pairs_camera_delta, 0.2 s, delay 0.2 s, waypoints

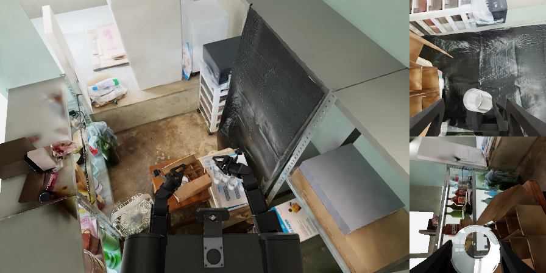R 55 121 1269, -84 -32 43, 24 51 83, 49. L -109 159 1231, 51 -66 55, 17 -55 -82, 66. Camera 1289, 2 -55 -84

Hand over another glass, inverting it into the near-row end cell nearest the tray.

R: position x=-20 y=+12 z=-11 rotation rx=-1.2 ry=-6.3 rz=+4.5 grip=-10 | L: position x=+4 y=+1 z=+4 rotation rx=+0.2 ry=+4.9 rz=-3.7 grip=+1
